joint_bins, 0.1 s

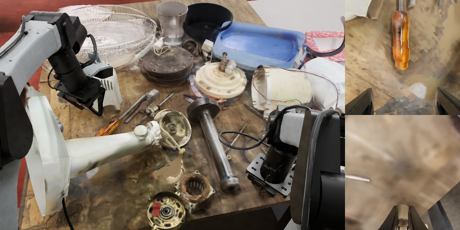R joints -15 92 47 -46 0 29, 230 -294 19, -3 1 -100, -70 -71 2, 11. L joints -8 128 121 -82 9 25, 432 140 130, 1 -16 -99, -55 -82 13, 60. Camera -99 -53 681, 67 -3 -74, -4 -100 0

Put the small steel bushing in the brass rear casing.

134 122 134 117 128 131 0 128 128 128 128 128 128 156
